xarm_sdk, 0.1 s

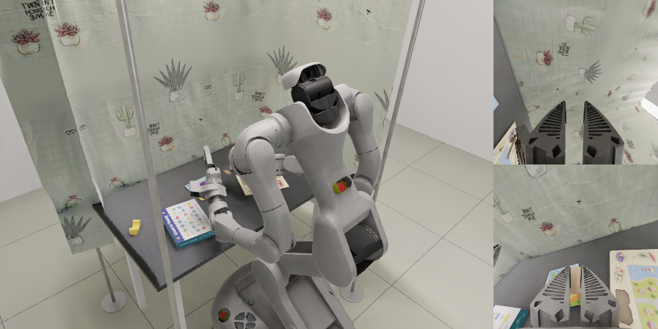R 495 -49 95, 88 13 -46, -3 -94 -33, 26. L 475 58 231, 85 -43 31, -29 13 95, 45. Base. Camera -674 809 1103, 63 -53 -56, -65 -76 0
right.set_servo_cartesian([494.7, -48.6, 95.1, -144.0, -55.5, -32.8])
right.set_gripper_position(181)
left.set_servo_cartesian([474.8, 57.6, 230.9, 71.7, -0.7, 63.2])
left.set_gripper_position(318)
base.move(0.0, 0.0, 0.0)

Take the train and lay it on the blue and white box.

right.set_servo_cartesian([500.8, -40.5, 115.1, -131.8, -52.1, -40.4])
right.set_gripper_position(92)
left.set_servo_cartesian([475.0, 57.8, 230.8, 71.7, -0.8, 63.2])
left.set_gripper_position(326)
base.move(0.0, -0.1, 0.0)
